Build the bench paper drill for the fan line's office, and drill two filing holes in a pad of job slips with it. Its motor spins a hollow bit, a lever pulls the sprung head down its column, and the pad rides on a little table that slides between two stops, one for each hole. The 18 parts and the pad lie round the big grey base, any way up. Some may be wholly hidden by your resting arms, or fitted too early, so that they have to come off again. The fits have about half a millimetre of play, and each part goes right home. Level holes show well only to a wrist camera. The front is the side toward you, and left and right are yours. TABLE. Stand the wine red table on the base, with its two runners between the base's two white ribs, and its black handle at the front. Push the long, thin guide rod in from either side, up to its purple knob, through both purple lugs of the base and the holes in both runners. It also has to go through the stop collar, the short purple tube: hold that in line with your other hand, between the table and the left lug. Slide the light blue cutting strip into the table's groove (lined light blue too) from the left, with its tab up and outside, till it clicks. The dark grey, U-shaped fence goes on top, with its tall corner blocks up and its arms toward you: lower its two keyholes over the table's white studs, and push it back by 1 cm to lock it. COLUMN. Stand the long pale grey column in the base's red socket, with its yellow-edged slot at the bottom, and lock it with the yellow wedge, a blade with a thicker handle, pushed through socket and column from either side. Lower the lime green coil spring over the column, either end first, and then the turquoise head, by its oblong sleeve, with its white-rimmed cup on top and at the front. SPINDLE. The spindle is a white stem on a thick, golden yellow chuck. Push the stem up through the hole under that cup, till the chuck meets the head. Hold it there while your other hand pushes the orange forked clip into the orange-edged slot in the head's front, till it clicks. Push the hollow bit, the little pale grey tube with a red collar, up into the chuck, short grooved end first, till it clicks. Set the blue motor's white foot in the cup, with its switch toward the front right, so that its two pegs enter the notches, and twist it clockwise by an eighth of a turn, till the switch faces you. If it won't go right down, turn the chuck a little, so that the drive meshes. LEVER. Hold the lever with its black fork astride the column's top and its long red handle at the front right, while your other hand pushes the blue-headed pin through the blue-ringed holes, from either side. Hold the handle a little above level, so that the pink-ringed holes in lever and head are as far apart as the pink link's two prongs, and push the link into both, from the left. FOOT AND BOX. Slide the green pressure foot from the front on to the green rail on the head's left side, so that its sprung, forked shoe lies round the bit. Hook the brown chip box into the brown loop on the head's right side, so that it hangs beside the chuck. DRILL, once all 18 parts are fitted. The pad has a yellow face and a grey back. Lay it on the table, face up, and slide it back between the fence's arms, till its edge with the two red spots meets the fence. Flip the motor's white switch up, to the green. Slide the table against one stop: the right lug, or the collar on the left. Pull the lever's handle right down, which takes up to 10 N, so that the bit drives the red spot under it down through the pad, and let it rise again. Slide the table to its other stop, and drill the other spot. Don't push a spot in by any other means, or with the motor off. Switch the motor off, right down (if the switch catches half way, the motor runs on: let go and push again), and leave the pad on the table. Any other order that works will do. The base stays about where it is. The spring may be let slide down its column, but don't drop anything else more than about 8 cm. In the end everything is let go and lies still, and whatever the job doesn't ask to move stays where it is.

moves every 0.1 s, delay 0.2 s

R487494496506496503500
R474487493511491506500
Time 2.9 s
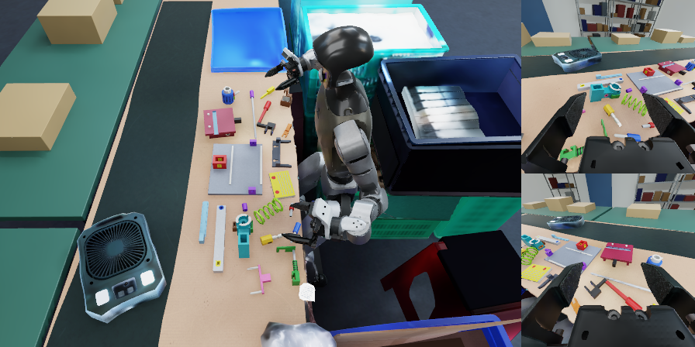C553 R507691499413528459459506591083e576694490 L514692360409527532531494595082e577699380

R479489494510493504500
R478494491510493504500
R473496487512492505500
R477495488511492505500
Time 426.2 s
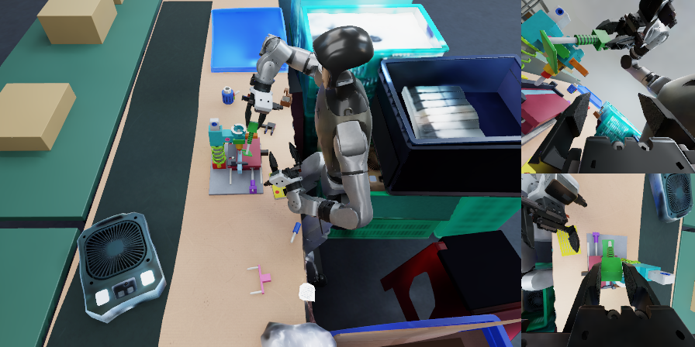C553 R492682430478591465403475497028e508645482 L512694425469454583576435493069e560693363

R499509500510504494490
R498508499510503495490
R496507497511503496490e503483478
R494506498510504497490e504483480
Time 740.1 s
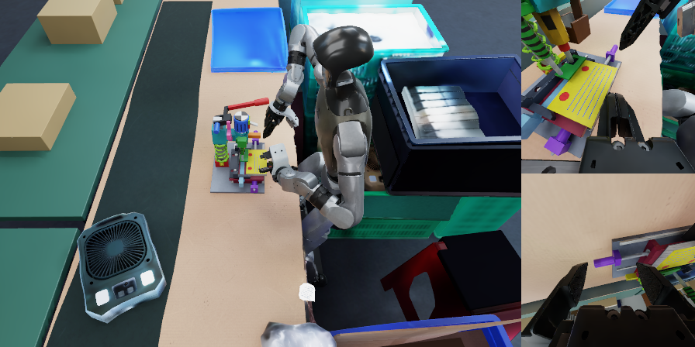C553 R501721467457589485492480402069e533652509 L506719432470550581594501534000e554696365

L504504502
L504504502
L504504502
L504503502
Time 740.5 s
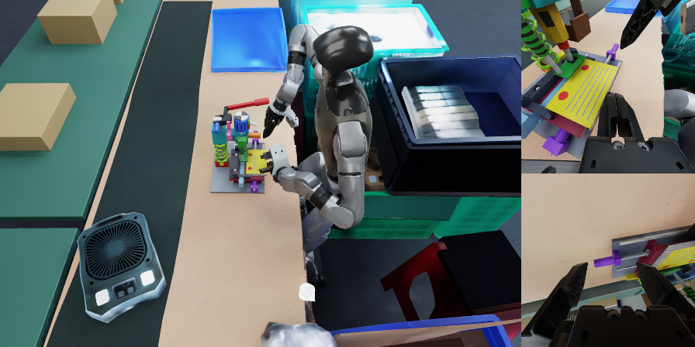C553 R501721467457589485492480402069e533652509 L506719432469550581594501535000e555696365

L502502501
hold
hold
hold
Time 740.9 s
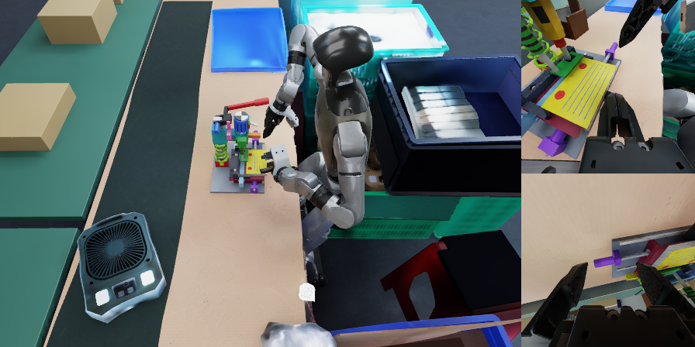C553 R501721467457589485492480402069e533652509 L506720433470550581594501535000e555696366

L495501500
L490500500
L487500499
L488501499
L488501499
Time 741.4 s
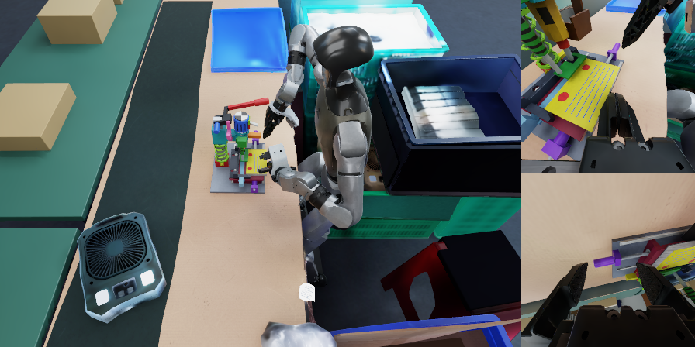C553 R501721467457589485492480402069e533652509 L504720433469550581594502535000e553697366

L488500499
L491499499
L491499499
L491499500
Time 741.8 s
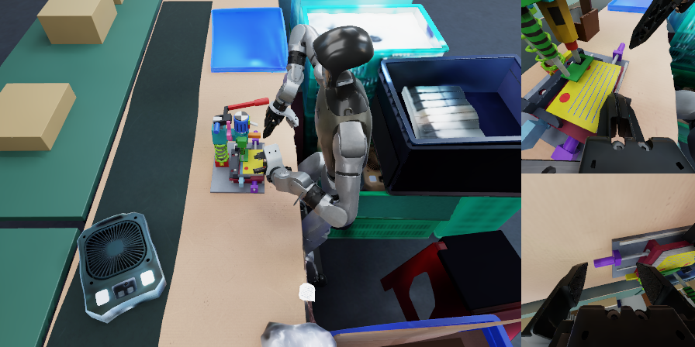C553 R501721467457589485492480402069e533652509 L500721433469551581594502535000e550697367

L491499500
L493499499
L494499499
L494498498501498500500
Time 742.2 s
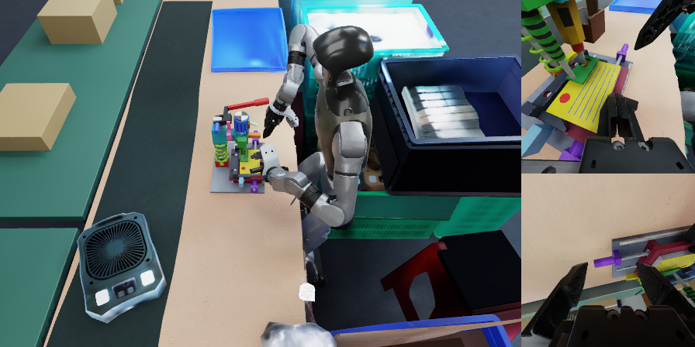C553 R501721467457589485492480402069e533652509 L498721433469551581594502535000e549698368

L494498498
L496498499
L496498499
L498498499
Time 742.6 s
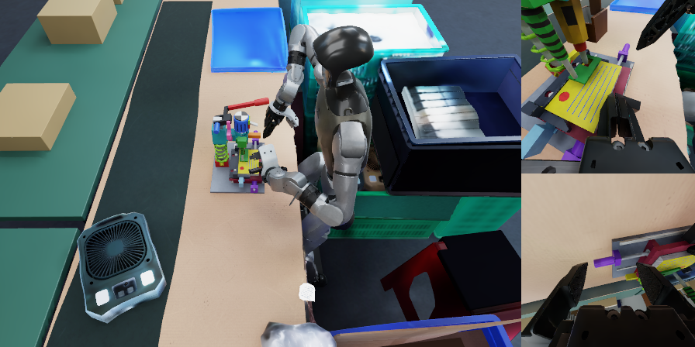C553 R501721467457589485492480402069e533652509 L497721433469550581594501535000e548698368

L501498499
L503498499
L504498500
L505498500
L505498500500501500500
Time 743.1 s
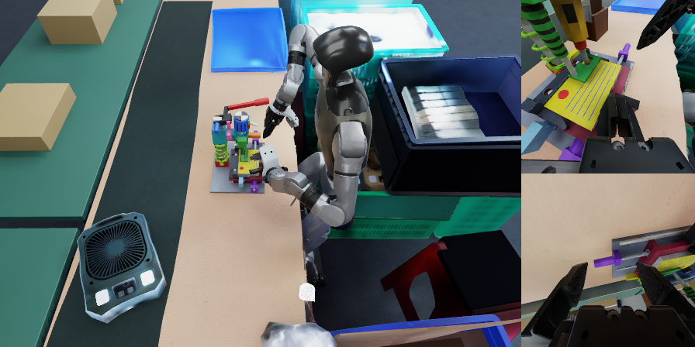C553 R501721467457589485492480402069e533652509 L498721433468550580593501536000e549698368

L505498500
L505498500
L506499500
L505499500
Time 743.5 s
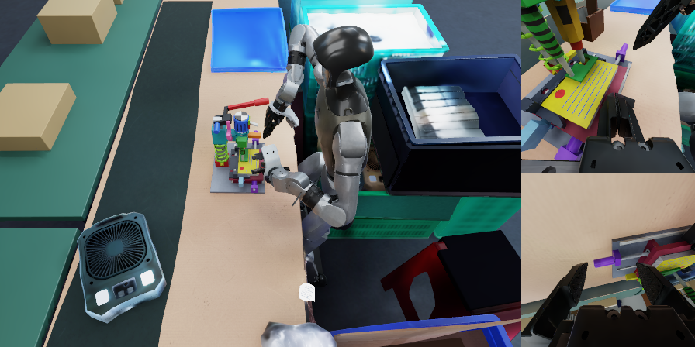C553 R501721467457589485492480402069e533652509 L500721433469550581593501536000e550698367

L503499500
hold
hold
hold
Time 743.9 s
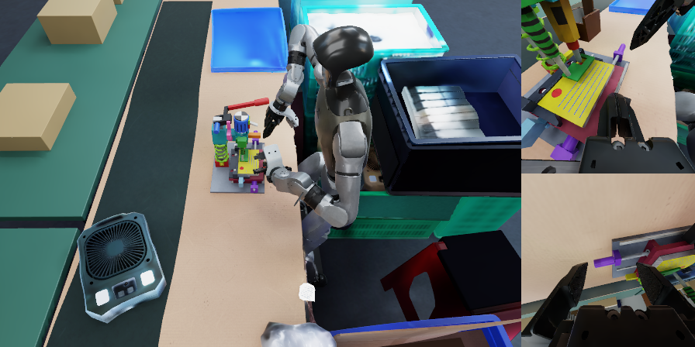C553 R501721467457589485492480402069e533652509 L501720433469550581593501536000e551697367

hold
hold
L501495497499501505500
L501490493499502511500
L500487492499503514500
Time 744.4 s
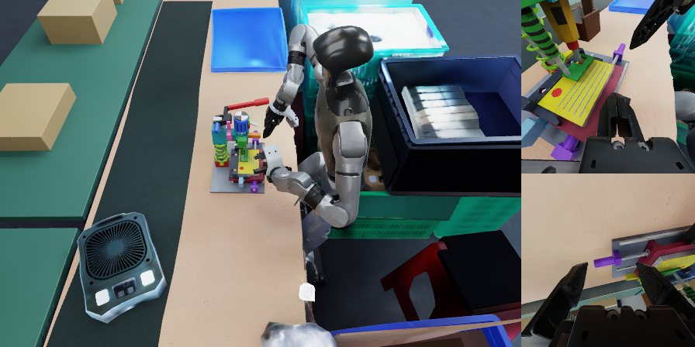C553 R501721467457589485492480402069e533652509 L501720433469550581594501535000e552697366

L498484494499503518500
L498483495498504521500
L497482496498505523514
L496482496498505524505
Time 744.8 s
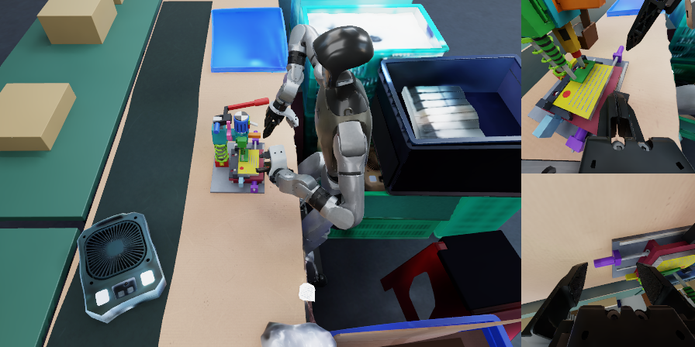C553 R501721467457589485492480402069e533652509 L502716430463546581593519531000e555694364

L497483497498505524500
L497485497497504524500
L496486497497504524506
L497486497497504524507
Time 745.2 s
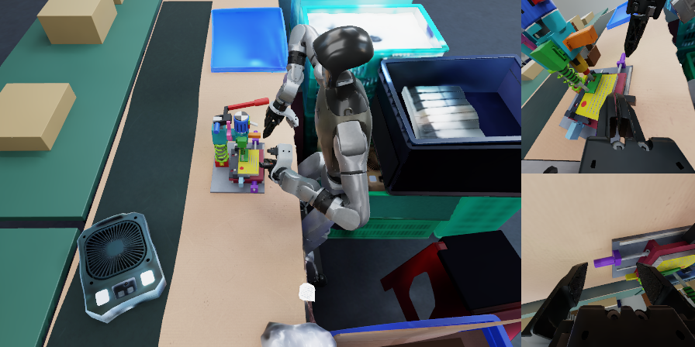C553 R501721467457589485492480402069e533652509 L501710429457537582586545525001e558692362

L497487497497504523506
L497487498497504523500
L497488498497504523500
L498489498497504523500
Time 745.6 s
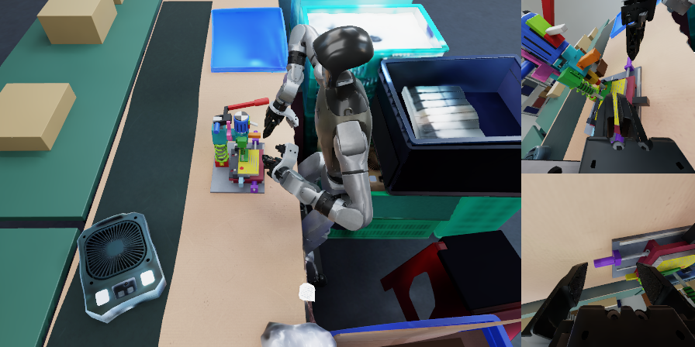C553 R501721467457589485492480402069e533652509 L500705428452527584571567519005e559691361

L498489498497504523505
L498489498497504522505
L498489499497504522505
L497489499497504523500e497505504
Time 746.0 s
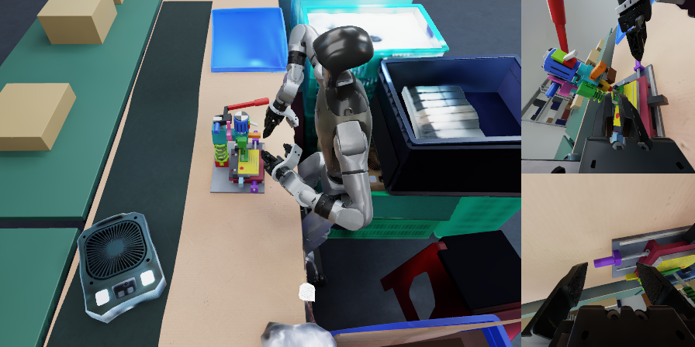C553 R501721467457589485492480402069e533652509 L500701428451516585551585514009e559691361

L497489499497504523500e496506504
L497489499497504522500
L497490500496504522500
L497489501497504522500
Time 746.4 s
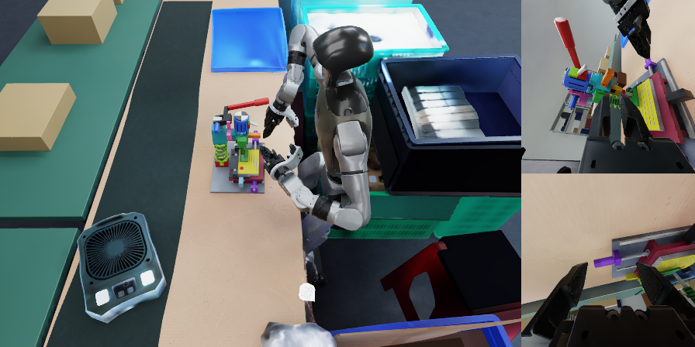C553 R501721467457589485492480402069e533652509 L499697428452505588526596509012e557692361

L497489501497504522507
L497490501497504522507
L496490501497504522500
L496490502497504522500
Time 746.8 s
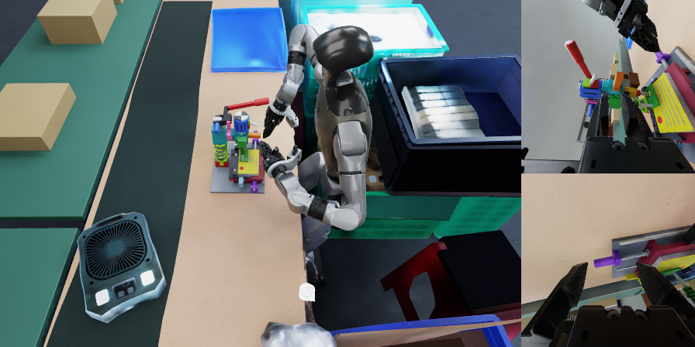C553 R501721467457589485492480402069e533652509 L499692429457496590500600504018e554693362

L496490502497503521500
L496490503498503521500
L494489505498503521500
L493489508498503520500
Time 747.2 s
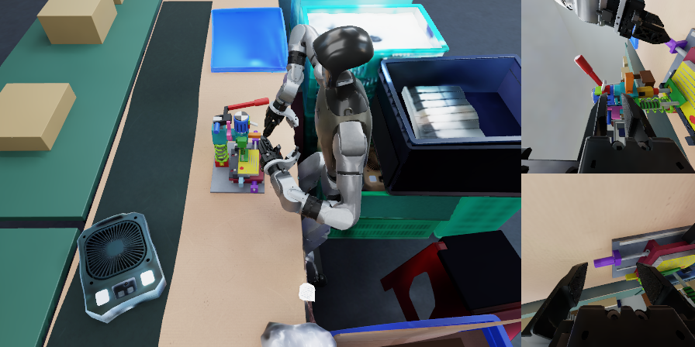C553 R501721467457589485492480402069e533652509 L498688431465488593473596502018e550694363

L495494505498502513500
L497499502499500506500
L498501500
L498500500
